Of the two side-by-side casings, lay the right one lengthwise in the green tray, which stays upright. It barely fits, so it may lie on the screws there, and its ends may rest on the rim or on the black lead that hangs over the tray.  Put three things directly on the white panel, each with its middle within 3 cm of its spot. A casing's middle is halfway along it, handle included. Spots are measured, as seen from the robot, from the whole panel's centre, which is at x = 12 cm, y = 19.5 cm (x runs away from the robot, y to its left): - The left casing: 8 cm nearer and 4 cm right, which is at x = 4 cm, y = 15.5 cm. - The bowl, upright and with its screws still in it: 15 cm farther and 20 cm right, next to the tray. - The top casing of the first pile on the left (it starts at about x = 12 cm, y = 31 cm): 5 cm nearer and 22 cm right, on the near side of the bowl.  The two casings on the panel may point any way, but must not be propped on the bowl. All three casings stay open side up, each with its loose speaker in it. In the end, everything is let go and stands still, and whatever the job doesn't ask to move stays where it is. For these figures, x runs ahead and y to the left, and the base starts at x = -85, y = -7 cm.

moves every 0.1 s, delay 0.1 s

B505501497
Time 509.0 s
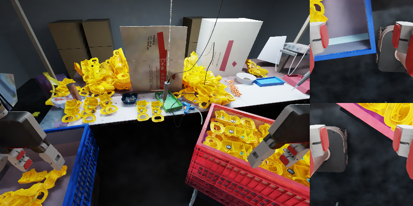C537 R604618317500600500600500501105e627564295 L389623317497600500600503501105e370570294 E500537

L498499501 B510502495
L498499501 B514503494
B517504493
B518504493
B519504493
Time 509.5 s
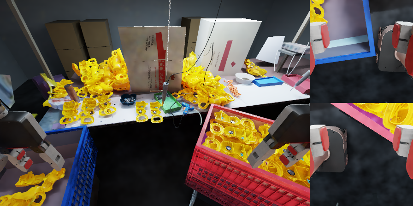C537 R607616317500600500600500500106e630563295 L392622317497600500600503500105e373569294 E500537

B519504493
B519505493
B518505493
B518505493
B518505493
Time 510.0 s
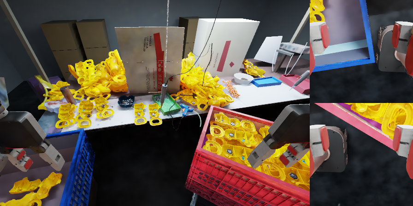C538 R606619314500600500600500500106e629565291 L392625315497600500600503500105e372571292 E500537

B518504492
B518504492
B519504492
B519505492
B519505493
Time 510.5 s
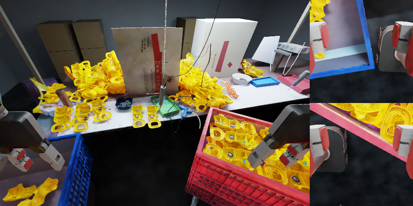C537 R607620318500600500600500500106e630566295 L392626319497600500600503500105e373572296 E500537

B518505493
B518505493
B518504493
B518504493
B518504493
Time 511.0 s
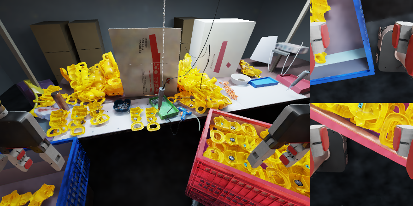C537 R604620316500600500600500500106e628566294 L390626317497600500600503500105e371572294 E500537

B518505492
B518505492
B519505492
B519505493
B519504493
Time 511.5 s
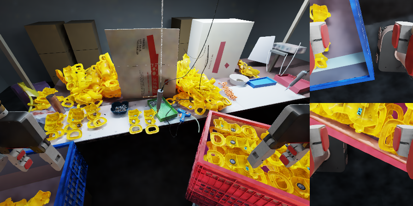C538 R604619320500600500600500501106e628565298 L390625318497600500600503501105e371571294 E500537

B518504493
B518504493
B518505493
B518505492
B518505492
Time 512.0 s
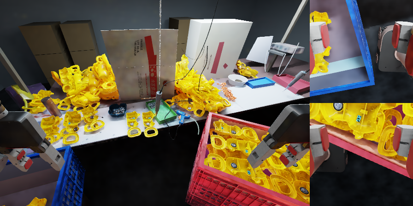C537 R605623317500600500600500500106e629569295 L391628317497600500600503500105e372575294 E500537

B518505493
B518505493
B518505493
B519504493
B519504492
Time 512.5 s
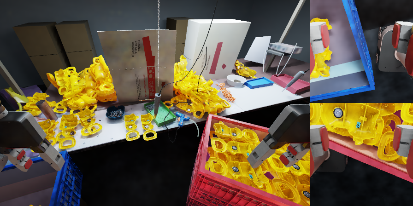C537 R605621316500600500600500500106e628567294 L391626317497600500600503500105e371573294 E500537

B519504492
B518505492
B518505493
B518505493
B518505493
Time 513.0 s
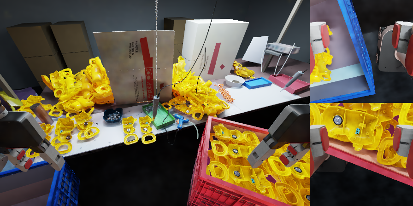C537 R603624316500600500600500501106e626570293 L389630315497600500600503501105e369576292 E500537

B518504493
B518504493
B518504493
B518505492
B518505492
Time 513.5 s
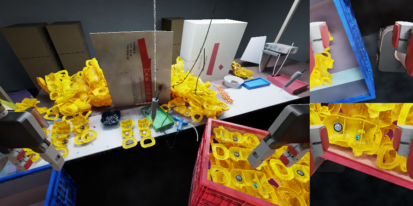C537 R605617316500600500600500501106e628563293 L391622315497600500600503501105e372569291 E500537

B518505492
B519505493
B519505493
B519505493
B518504493
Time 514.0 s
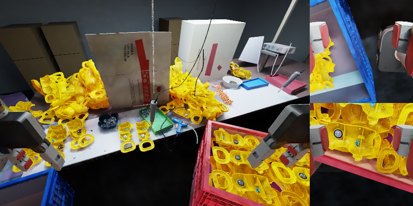C537 R606620315500600500600500500106e629567293 L392626317497600500600503500105e372572293 E500537

B518504492
B518504492
B518504493
B518505493
B518505493
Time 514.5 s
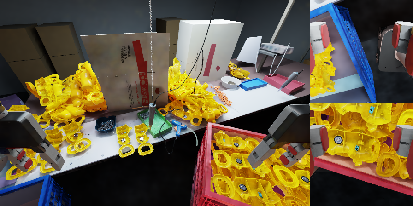C537 R606623319500600500600500500106e629569296 L391629319497600500600503500105e372575296 E500537

B518505493
B518504493
B518504492
B518504492
B518504493
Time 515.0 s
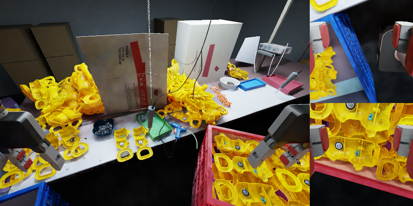C537 R605618315500600500600500501106e629565293 L391624313497600500600503501105e372570290 E500537

B518504493
B518504493
B518504493
B519504492
B519504492
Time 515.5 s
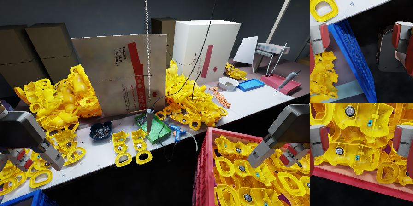C536 R602615319500600500600500500106e626561297 L388621320497600500600503500105e369567297 E500537

B519504492
B519503493
B518503493
B518503493
B518503493
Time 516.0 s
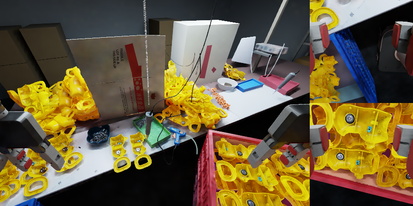C537 R604618317500600500600500500106e628564295 L390623317497600500600503500105e371570294 E500537

B519503492
B519502492
B519502493
B519502493
B518502493
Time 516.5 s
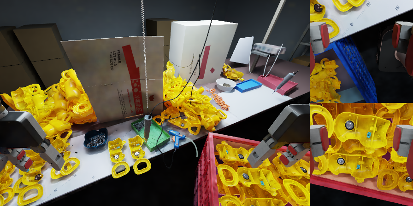C536 R602622319500600500600500500106e625568296 L388627320497600500600503500105e368574297 E500537

B518502493
B519502492
B519502492
B519502492
B519502493
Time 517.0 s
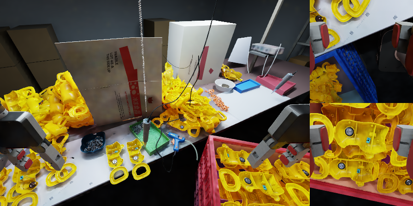C537 R605619318500600500600500500106e628566295 L390625318497600500600503500105e371572295 E500537

B518503493
B519503493
B519503493
B519502492
B519502493
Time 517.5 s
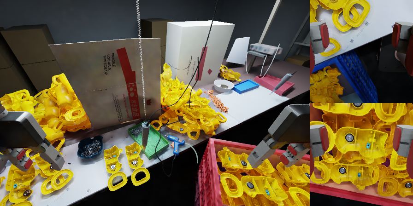C537 R608623317500600500600500500106e632569294 L394629318497600500600503500105e375575295 E500537

B519502493
B518502493
B518502493
B518502492
B519502492
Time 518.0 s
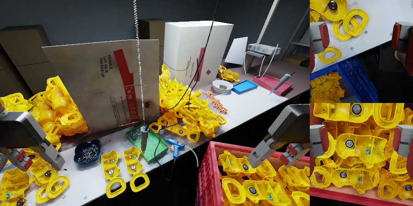C537 R605621319500600500600500501106e628567297 L391626318497600500600503501105e372573295 E500537

B519502492
B519502493
B519502493
B519502493
B519503493
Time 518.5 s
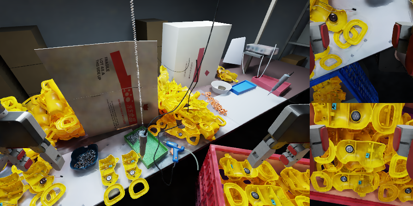C537 R607620317500600500600500500106e631566295 L393626317497600500600503501105e374572294 E500537

B519503493
B518503493
B518502492
B518502492
B519502492
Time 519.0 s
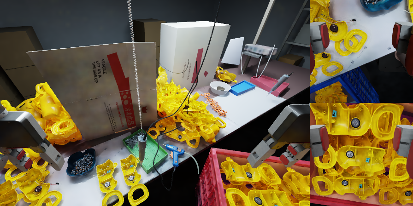C537 R605621317500600500600500500106e628567295 L390626317497600500600503500105e371573293 E500537

B514501495
B509500497
hold
hold
hold
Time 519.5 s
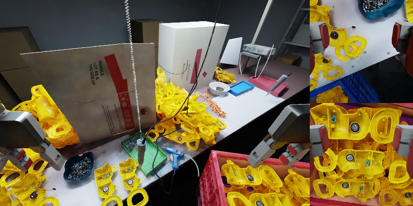C537 R608622317500600500600500501106e631569295 L393628315497600500600503501105e375575292 E502539

hold
E610583
E610583
E563536
E515506
hold
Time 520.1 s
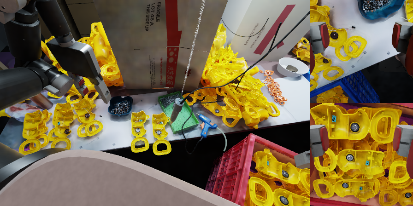C554 R632616269500600500593500464106e645563240 L432622348497600501593503464105e406569333 E522554

hold
L504503501499499499500e500501500
L515513503498496498500e501505499
L526525508498492497500e502510498
L531535515498489497500e502513498
L529543524500489498500e502515497
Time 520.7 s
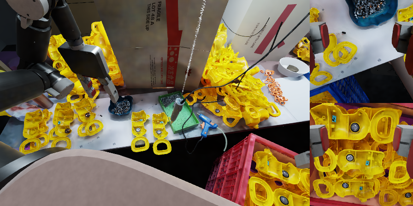C554 R632616269500600500593500463106e645562240 L441629352502600499596498473105e406571333 E522554

L522546531503491500500e502516496
L514544532505493501500e502515496
L508536528505495502500e501513496
L503523518503497502500e501507498
L500509506e500503499
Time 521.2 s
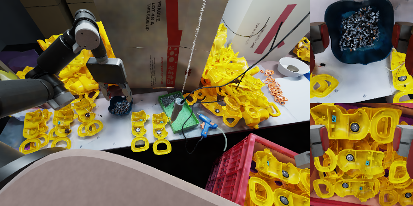C554 R632616269500600500593500463106e645562240 L451650367501600506599499486105e408578331 E522554

hold
hold
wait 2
L500505500500500500461
L501511499500500500461
L500513499
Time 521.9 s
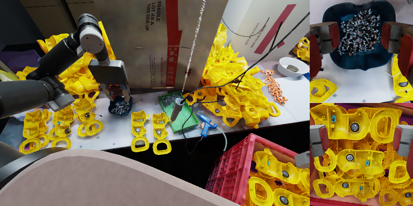C554 R632616269500600500593500463106e645562240 L451653368501600506599500487068e407580331 E522554

L500513499
L500513499500500500505
L500513499
L500513500
L502512501
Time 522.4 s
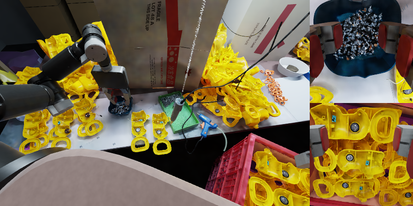C554 R632616269500600500593500463106e645562240 L452660368501600506599499487063e406584329 E522554

L503510505501501499500
L503508508
L503504510501500499500
L505501511
L505500512502500499500
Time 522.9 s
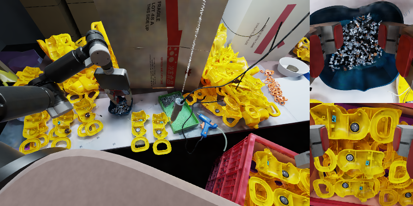C554 R632616269500600500593500463106e645562240 L453665371503600507599498486064e406585329 E522554

L505500512
L505500511
L505499512501500499500
L505499512502500499500
L504500512
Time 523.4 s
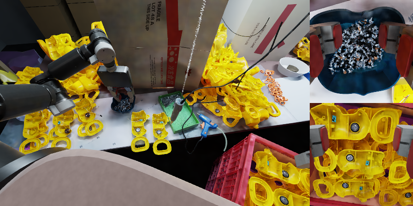C554 R632616269500600500593500463106e645562240 L456666377504599510599497486065e409583330 E522554

L505499512502500499500
L505499512
L506500511501500499500
L506500510
L509500509502500499500
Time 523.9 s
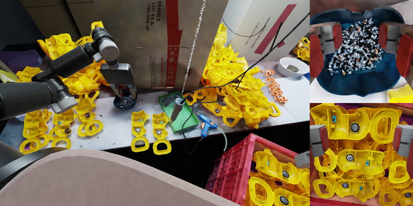C554 R632616269500600500593500463106e645562240 L459666384506599513599496486065e411581331 E522554

L511499508
L511500505
L512500502501500499500
L514499502
L513500501
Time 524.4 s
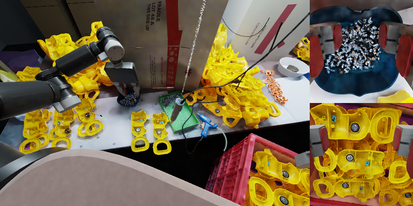C554 R632616269500600500593500463106e645562240 L464665387507599515599495486065e415580331 E522554

L513499501500500499500
L514499501
L514500501501500499500
L513500502
L513500501
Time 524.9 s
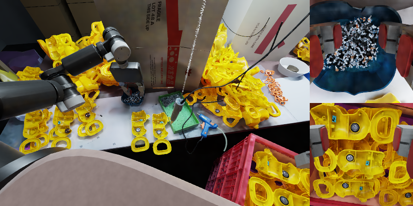C554 R632616269500600500593500463106e645562239 L471665388509598516599494486064e420579331 E522554

L513499501501500499500
L513499501
L513500501
L514499501501501499500
L514499501
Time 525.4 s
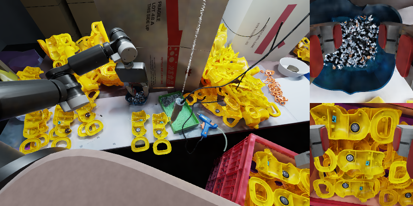C554 R632616269500600500593500463106e645562239 L478665389510598517599493485065e425577331 E522554

L513500501
L513500501500500499500
L514500501
L513500501501500499500
L506493500e502499500
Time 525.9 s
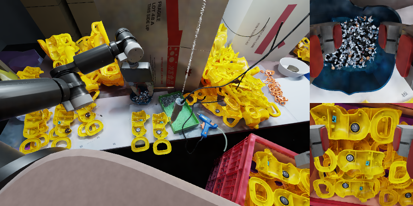C554 R632616269500600500593500463106e645562239 L486665389512598518598491485065e430575330 E522554

L501487499
L499478498
L499470498
L497469496500500500525
L494470494500500500525
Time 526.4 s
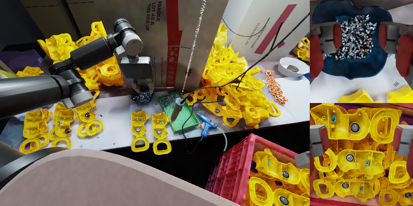C554 R632616269500600500593500463106e645562239 L486655387511598518598491484073e430572331 E522554

L497483496500500499507
L500496500
hold
hold
hold
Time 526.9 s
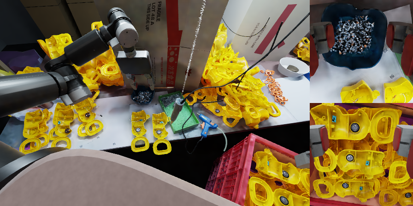C554 R632616269500600500593500463106e645562239 L485648387512597519598491484088e428570332 E522554

hold
hold
hold
hold
hold
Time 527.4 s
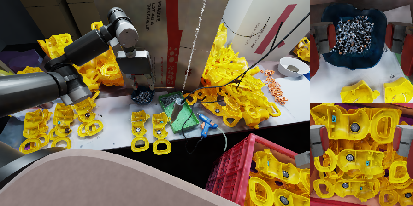C554 R632616269500600500593500463106e645562239 L485648387512597519598491484087e428570332 E522554

hold
hold
hold
hold
hold
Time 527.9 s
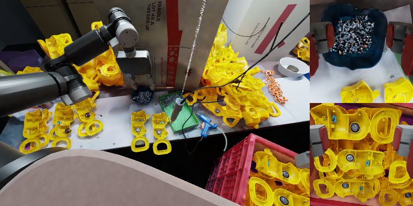C554 R632616269500600500593500463106e645562239 L485648387512597519598491484087e428570332 E522554

hold
hold
hold
hold
hold
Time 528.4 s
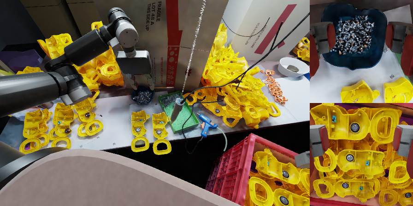C554 R632616269500600500593500463106e645562239 L485648387512597519598491484087e428570332 E522554

hold
hold
hold
hold
hold
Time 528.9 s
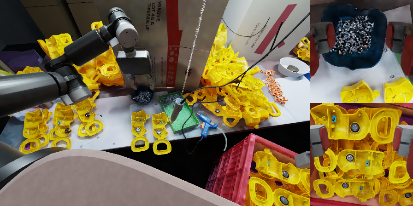C554 R632616269500600500593500463106e645562239 L485648387512597519598491484086e428570332 E522554

hold
hold
hold
hold
hold
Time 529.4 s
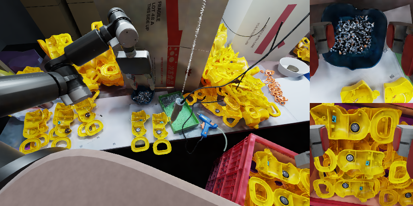C554 R632616269500600500593500463106e645562239 L485648387512597519598491484088e428570332 E522554

hold
hold
L501501493499499500500e501502499
L502506475495496500500e503505498
L503511454489493501500e505508497
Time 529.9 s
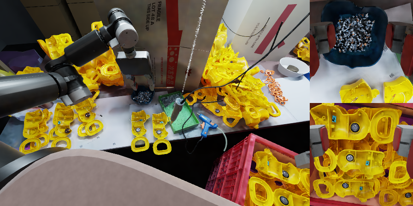C554 R632616269500600500593500463106e645562239 L485649384512598517599490486087e429571332 E522554

L501512438486491502500e507510495
L498510430485490503500e506515494
L492508428485491505500e507515493
L490504433486492506500e506514493
L487501443489493506500e506512493
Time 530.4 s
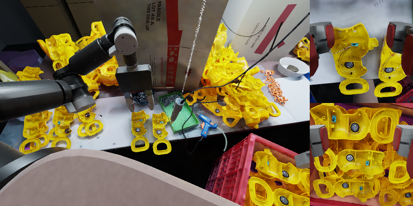C554 R632616269500600500593500463106e645562239 L483654349504600492600496507088e432577329 E522554

L488499459492495505500e504511494
L493499476495497503500e503506496
L498500491e501502499
hold
hold
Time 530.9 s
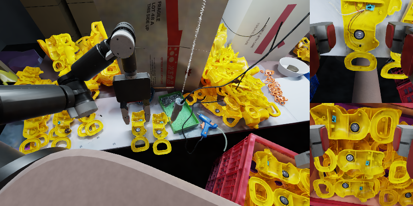C554 R632616269500600500593500463106e645562239 L479654334499598482599503514087e433581327 E522554

hold
hold
hold
hold
hold
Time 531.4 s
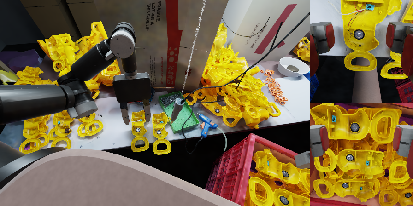C554 R632616269500600500593500463106e645562239 L479654334499598482599503514087e433581327 E522554

hold
hold
hold
hold
hold
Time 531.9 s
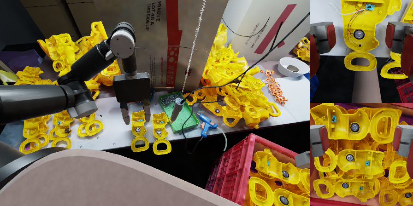C554 R632616269500600500593500463106e645562239 L479654334499598482599503514087e433581327 E522554

hold
hold
hold
hold
hold
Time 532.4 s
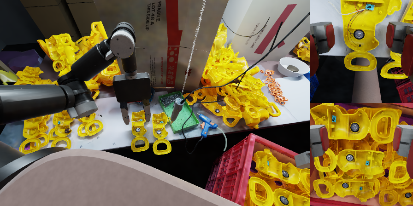C554 R632616269500600500593500463106e645562239 L479654334499598482599503514087e433581327 E522554

hold
L501504498500500500510
L501510496500500500508
L501512495
L501512495
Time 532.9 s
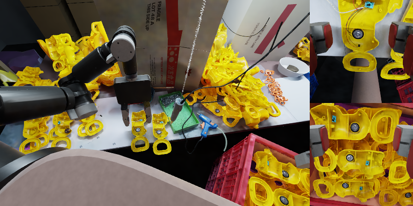C554 R632616269500600500593500463106e645562239 L479657332499598482599503514095e433583326 E522554

L500512496
L500513497
L500513498
L499512498
L499512498
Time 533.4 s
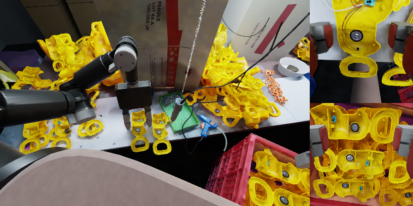C554 R632616269500600500593500463106e645562239 L480663331500598482599503514095e432587324 E522554

L499512497
L499508498
L500503499500501500493
L500501500500501500492
L500501500500500500488
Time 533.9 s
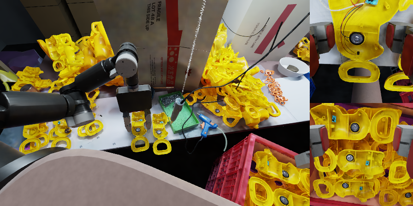C554 R632616269500600500593500463106e645562239 L479667330499598482599503513087e431590323 E522554

L500501500500500500488
L500501500500500500495
L500500500500500500491
L500500500500500500493
L500499500500500500491
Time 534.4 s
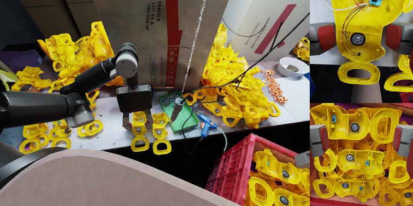C554 R632616269500600500593500463106e645562239 L480668330500598482599503513059e431590323 E522554

L500499500500500500490
L500499500500500500493
L500489500500500500493
L500480501500500500493
L499477501
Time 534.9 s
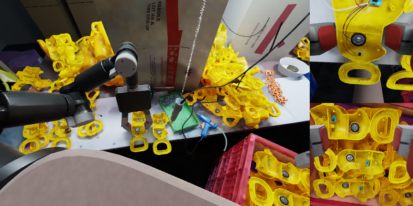C554 R632616269500600500593500463106e645562239 L478666329498598481599504513056e431589323 E522554

L496477500
L498487500
L500497501
hold
hold
